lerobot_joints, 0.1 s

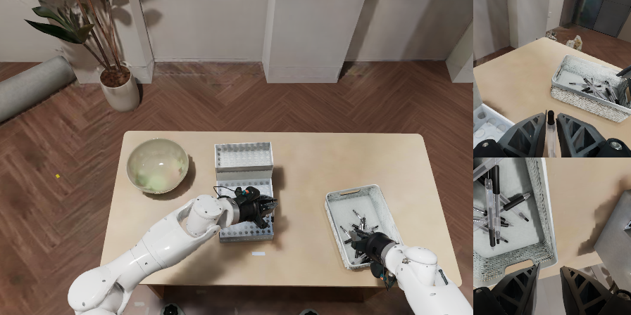R joints 7 -2 -25 -103 -74 -31 1, 481 -338 161, 60 32 -73, -14 94 30, 21. L joints 30 -57 -22 -89 -72 34 -6, 535 -78 221, 41 -76 -50, -82 -55 16, 9. Camera 68 8 1300, 50 2 -87, 6 -100 0
{"right_j1.pos": 6.8, "right_j2.pos": -2.1, "right_j3.pos": -24.6, "right_j4.pos": -102.7, "right_j5.pos": -74.4, "right_j6.pos": -31.0, "right_j7.pos": 0.8, "right_grip.pos": 24, "left_j1.pos": 29.7, "left_j2.pos": -57.4, "left_j3.pos": -22.1, "left_j4.pos": -89.0, "left_j5.pos": -71.5, "left_j6.pos": 34.0, "left_j7.pos": -5.8, "left_grip.pos": 11}

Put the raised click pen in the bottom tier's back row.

{"right_j1.pos": 7.3, "right_j2.pos": -5.2, "right_j3.pos": -24.0, "right_j4.pos": -97.6, "right_j5.pos": -65.6, "right_j6.pos": -37.2, "right_j7.pos": 6.9, "right_grip.pos": 24, "left_j1.pos": 31.3, "left_j2.pos": -53.3, "left_j3.pos": -22.4, "left_j4.pos": -92.3, "left_j5.pos": -70.9, "left_j6.pos": 32.6, "left_j7.pos": -5.0, "left_grip.pos": 0}
